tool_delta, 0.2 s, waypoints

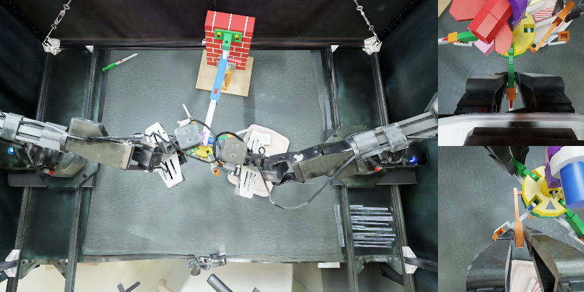R 14 662 114, -70 69 17, 23 0 97, 8. L -83 683 139, 44 88 18, 41 -2 -91, 7. Camera 877, 1 97 23, 100 -1 0

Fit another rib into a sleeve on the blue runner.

R500500500500500500492 L501492499492500511493
